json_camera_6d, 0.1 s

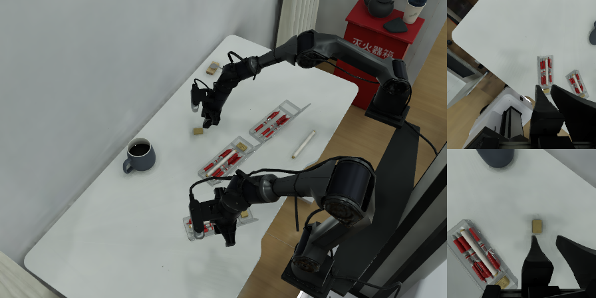R -63 -101 1511, -37 58 72, -14 -80 58, 42. L -16 196 1105, -23 48 85, -21 -88 44, 24. Camera 1232, 0 -58 -82
{"right": {"position": [-0.063, -0.101, 1.511], "rotation": [-0.918, -0.110, -0.380, -0.142, -0.804, 0.577], "gripper": 0.042}, "left": {"position": [-0.016, 0.196, 1.105], "rotation": [-0.950, 0.078, -0.303, -0.211, -0.875, 0.435], "gripper": 0.024}}

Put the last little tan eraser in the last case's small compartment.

{"right": {"position": [-0.075, -0.097, 1.513], "rotation": [-0.910, -0.137, -0.391, -0.125, -0.809, 0.574], "gripper": 0.042}, "left": {"position": [-0.016, 0.196, 1.105], "rotation": [-0.950, 0.077, -0.302, -0.210, -0.875, 0.437], "gripper": 0.024}}
